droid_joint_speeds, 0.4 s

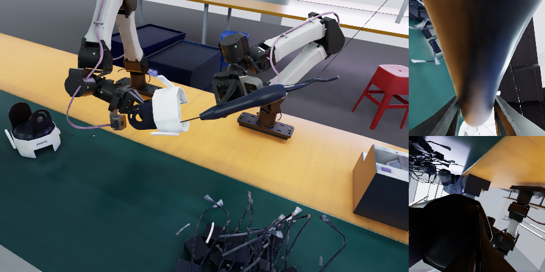R joints 18 109 68 -26 -72 95, 313 -9 158, -18 94 -29, -91 -27 -31, 3. L joints -41 45 22 1 -47 -86, 275 206 215, 95 15 -26, 29 -31 90, 35. Camera 881 421 580, -75 -32 -58, -44 90 7

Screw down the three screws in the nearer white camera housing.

[0.01, 0.00, -0.01, 0.04, 0.00, 0.03, 1.00, 0.01, 0.00, 0.00, 0.00, 0.00, 0.00, 1.00]
